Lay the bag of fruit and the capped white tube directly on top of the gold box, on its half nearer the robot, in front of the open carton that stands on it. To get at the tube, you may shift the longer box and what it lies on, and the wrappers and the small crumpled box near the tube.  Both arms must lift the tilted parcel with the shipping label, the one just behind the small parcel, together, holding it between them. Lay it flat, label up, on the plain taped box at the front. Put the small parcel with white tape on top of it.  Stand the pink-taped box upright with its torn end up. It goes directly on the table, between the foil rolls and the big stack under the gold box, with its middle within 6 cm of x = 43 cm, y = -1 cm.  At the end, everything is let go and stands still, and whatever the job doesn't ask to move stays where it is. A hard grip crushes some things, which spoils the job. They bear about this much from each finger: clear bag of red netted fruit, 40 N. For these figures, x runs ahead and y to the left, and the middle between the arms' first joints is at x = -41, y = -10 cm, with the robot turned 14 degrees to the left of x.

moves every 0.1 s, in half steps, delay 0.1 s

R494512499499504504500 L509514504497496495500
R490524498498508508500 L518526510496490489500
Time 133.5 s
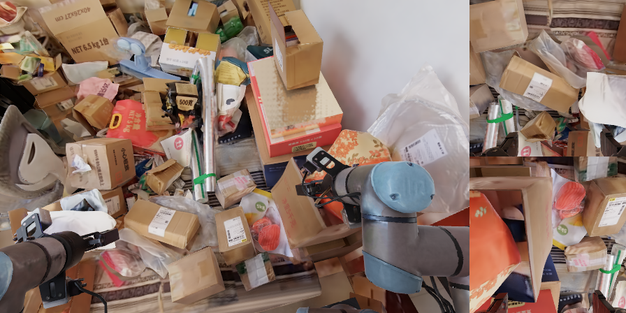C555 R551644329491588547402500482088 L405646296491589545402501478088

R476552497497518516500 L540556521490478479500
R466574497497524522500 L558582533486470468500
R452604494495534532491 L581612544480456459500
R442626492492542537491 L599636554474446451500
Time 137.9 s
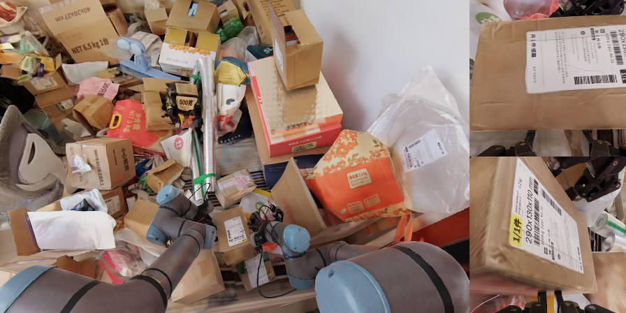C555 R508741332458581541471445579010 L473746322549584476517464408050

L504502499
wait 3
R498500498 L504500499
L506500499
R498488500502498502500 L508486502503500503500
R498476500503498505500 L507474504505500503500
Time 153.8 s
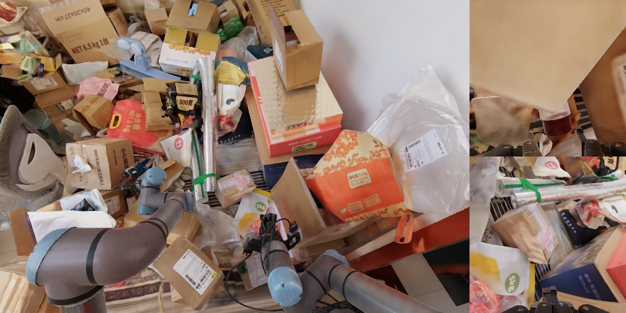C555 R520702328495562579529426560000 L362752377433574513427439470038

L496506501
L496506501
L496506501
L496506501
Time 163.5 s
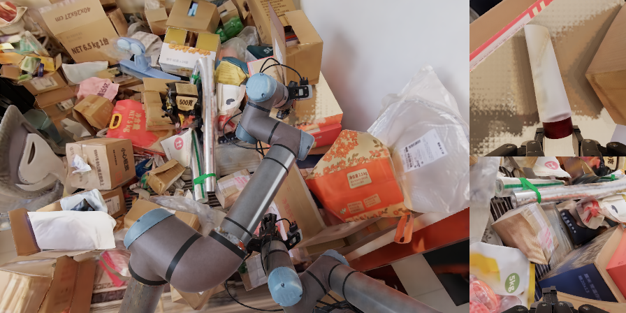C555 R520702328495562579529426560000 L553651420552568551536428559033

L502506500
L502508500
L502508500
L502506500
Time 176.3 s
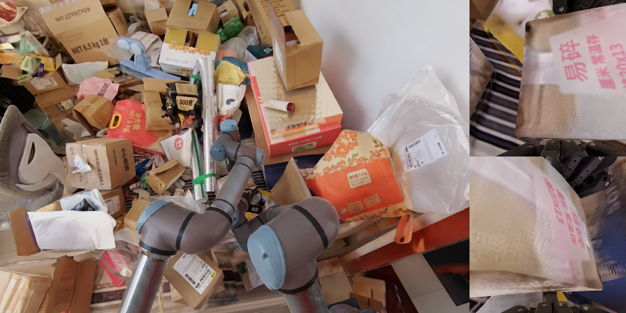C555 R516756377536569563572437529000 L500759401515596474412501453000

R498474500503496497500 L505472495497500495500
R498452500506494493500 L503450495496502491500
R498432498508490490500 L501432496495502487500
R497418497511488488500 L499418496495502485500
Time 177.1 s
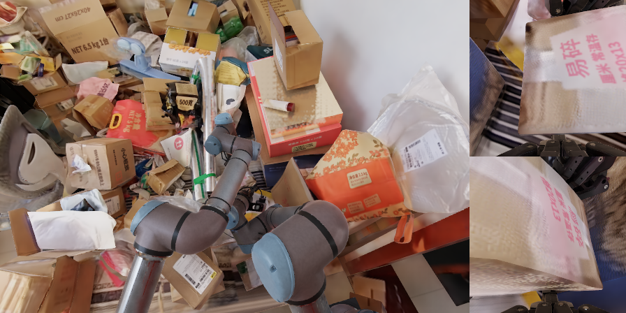C555 R516742377536563569564430530000 L499745401523593471412507454000

R489408502512486484500 L487402501498502483500
R487408503512486484500 L485400503498502483500
R485408505512486484500 L483400504498502481500
R485416505511486486500 L485408505498502483500
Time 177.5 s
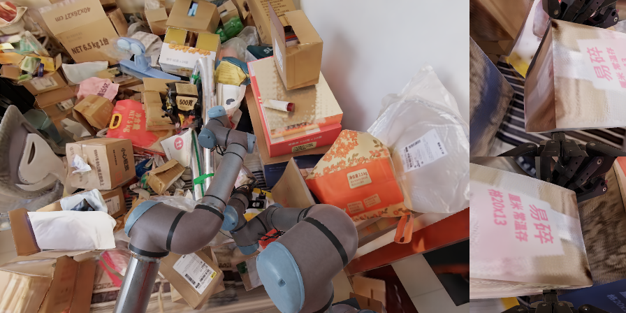C555 R515733378536558573559425530000 L498736401528591470412512454000

R485422505511488488500 L485416505499500485500
R489444504508492491500 L489438504500500490500
R491464502505494495500 L494460501499500494500
R496480501 L498474502
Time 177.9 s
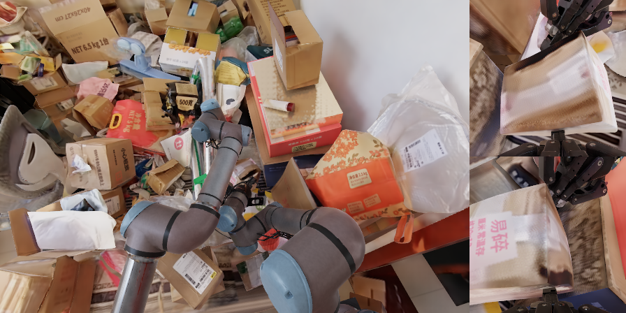C555 R513723378535553577553421530000 L496726401534589469413517454000

R496490501 L498484500
R498494500 L500490500
L500494500
L500496500
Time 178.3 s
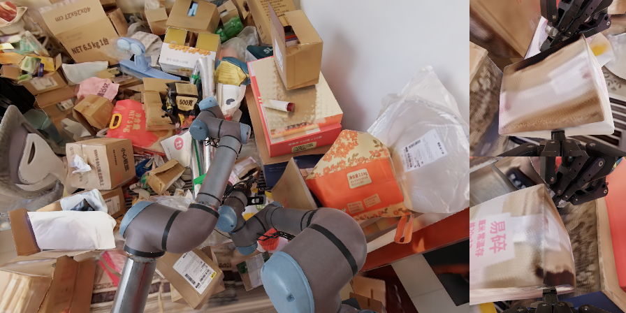C555 R513722378535552578552420530000 L496724401534589469413518454000

hold
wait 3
R497504512500500498500 L496500509506498501500
R493506523501498494500 L490502518510496502500
R490508535504496493500 L483504529514494503500
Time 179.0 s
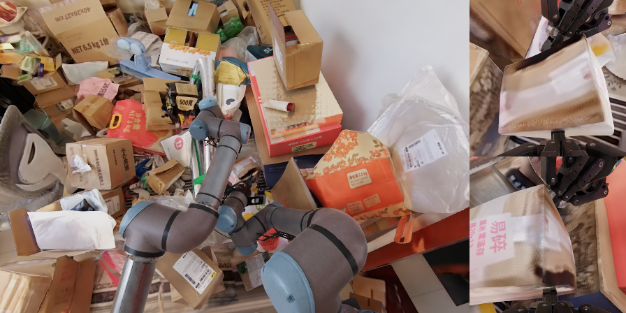C555 R513721379535552578552420529000 L496724402535589469413518454000

R489512543504496491500 L480506535516492503500
R490512547504496491500 L477506538518492504500
R490512547504496491500 L478508536518492504500
R490512547504496491500 L477508538518492504500
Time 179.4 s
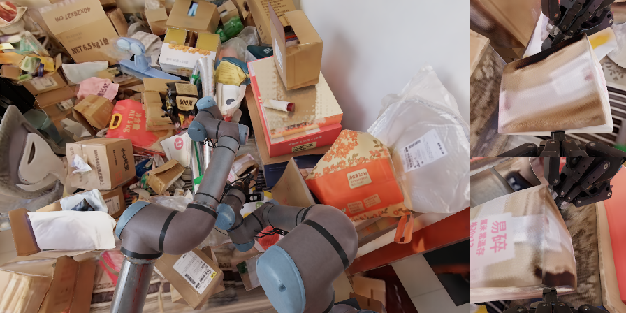C555 R511722383535549580549418529000 L494724406534591476414520453000

R490512547504496489500 L479508539518492504500
R489512549504494489500 L479508539518490504500
R489512549504494489500 L479508540518490504500
R492510539502496492500 L483506531514492503500
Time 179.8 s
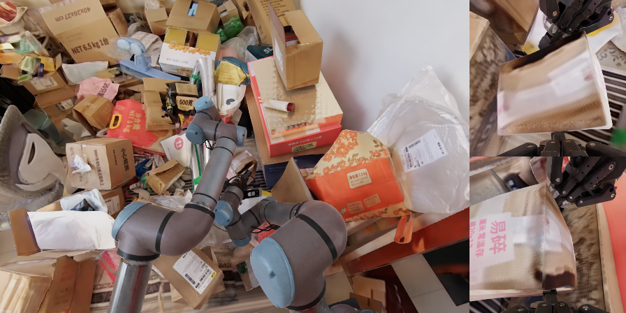C555 R510723388535546581545415529000 L491725410534593484416523452000

R492510539504496493500 L483506531514492503500
R492510539504496493500 L483506531514494503500
R491510543504496491500 L482508535514492503500
R490510547504496491500 L482508537516492503500
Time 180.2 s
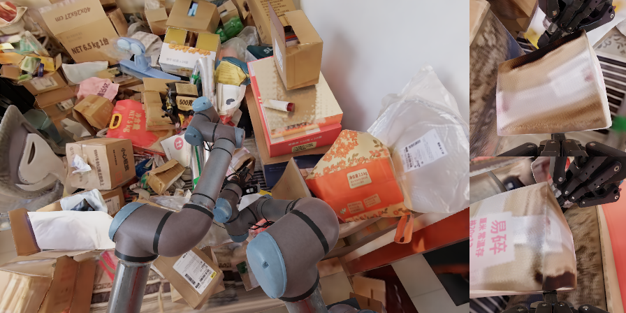C555 R508724393535544583541413528000 L489725414533594491417525450000

R494510540504498493500 L485508532511494504500
R494510540504498493500 L485506532511494504500
R494510540504498493500 L487506532511494504500
R493512541504496493500 L487508534511494504500
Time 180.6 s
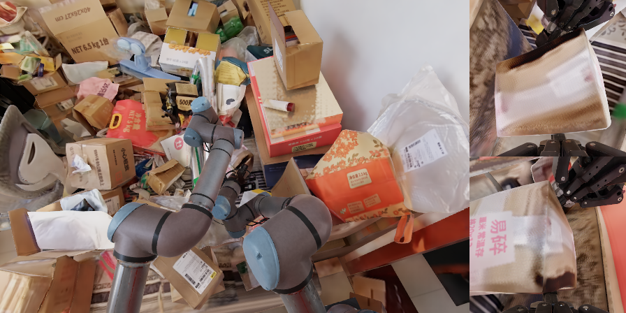C555 R507725398535541584538412527000 L487725419532595498418526449000

R493512541504496493500 L487510534511492504500
R494512538503496495500 L487514532511492504500
R494510536503498495500 L488516528509494504500
R495510534503498495500 L488516526509494504500
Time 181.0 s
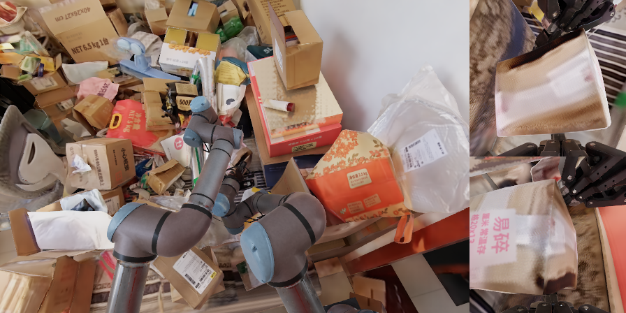C555 R506726403535539585535410526000 L486725423530595504419528449000

R495510532 L489516524507496504500
R498508528 L491516521507496504500
R498508526501498496500 L492516519505496503500
R499508524 L494516517505496503500
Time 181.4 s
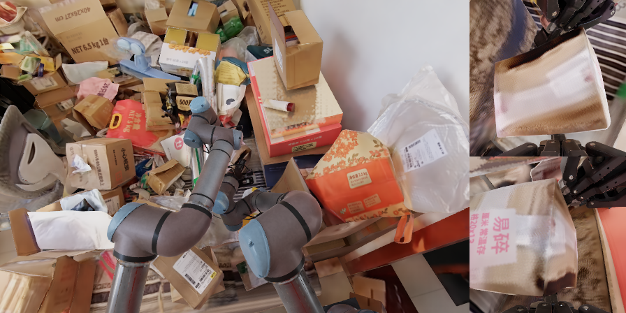C555 R506726407535537586533409525000 L484725426529595509420529448000

R497508522501498496500 L495516515503496503500
R498508520 L495516513
R498508518 L495514513503496503500
R499506516501498496500 L496512511
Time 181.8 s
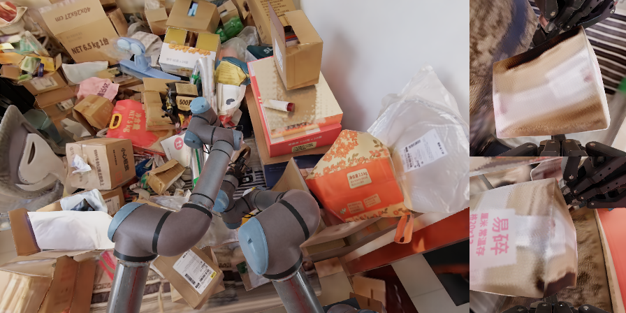C555 R505727409535536586532409525000 L483726428528595511420529447000

R499506514 L496512509
R499506512 L496512509
R499506512 L496514507502498502500
R498506510 L498512508
